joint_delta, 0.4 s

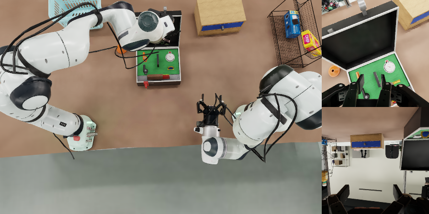R joints 83 10 39 -151 -53 72 -12, 93 -262 228, 99 -15 0, 15 99 -1, 89. L joints -25 7 -35 -113 25 132 -49, 387 4 305, 35 -10 -93, -39 -92 -5, 41. Camera -156 16 1217, 20 0 -98, -6 -100 -1

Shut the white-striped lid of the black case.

R494501503500500500501499 L451631539707582395383499
